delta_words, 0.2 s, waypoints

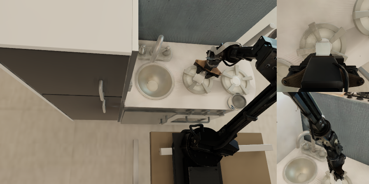R 335 622 284, 13 99 4, 84 -9 -53, 29. Camera 700, 13 95 30, 99 -13 0

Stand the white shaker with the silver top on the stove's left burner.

R down 2 tipnear 1 tipleft 2 close 11
